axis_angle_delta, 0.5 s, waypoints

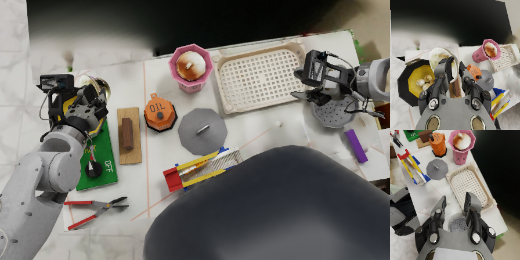R 327 -321 210, 48 57 -67, 77 -64 0, 43. L 524 107 190, 65 -55 -53, -48 -83 29, 11. Camera 181 19 1011, 19 -9 -98, -44 -90 0

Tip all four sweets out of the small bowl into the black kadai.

right position: 0.0 0.0 0.0; rotation: -0.56 0.30 0.77 0.1; gripper: 4.4
left position: -3.6 -0.9 0.7; rotation: 0.79 0.07 -0.61 20.2; gripper: 0.0
